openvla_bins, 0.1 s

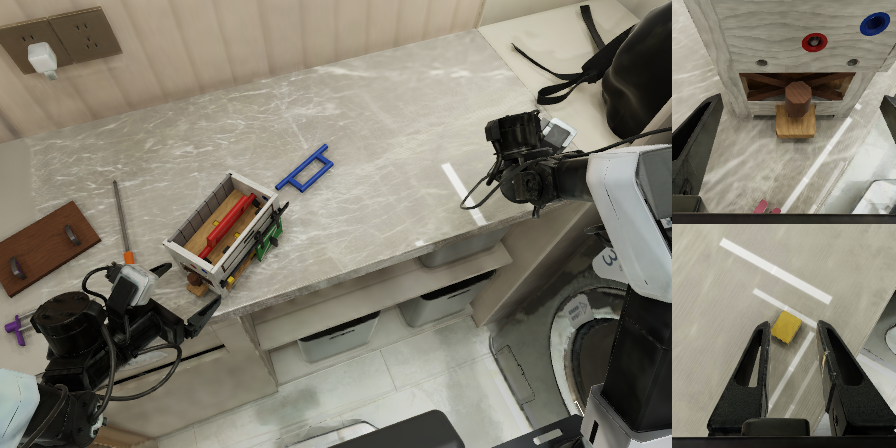R 336 -82 790, 40 -14 90, 77 58 -26, 30. L -227 94 676, 48 -48 74, 85 45 -26, 101. Camera 675, 0 -52 -85

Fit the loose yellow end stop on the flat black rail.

127 127 128 125 133 139 76 128 128 128 128 128 128 255
